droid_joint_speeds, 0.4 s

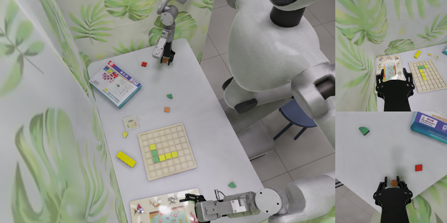R joints 85 96 -127 -120 45 36 18, 243 -337 41, 16 19 -97, 77 -64 0, 34. L joints 30 56 -31 -122 -65 48 1, 428 378 242, 78 -14 -60, -17 -99 1, 71. Camera 482 351 985, -14 -39 -91, -94 34 0

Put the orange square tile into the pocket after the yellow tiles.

[-0.02, 0.08, -0.01, 0.05, -0.04, -0.07, 0.02, 0.51, 0.00, 0.00, 0.00, 0.00, 0.00, 0.00, 0.00, 0.00]
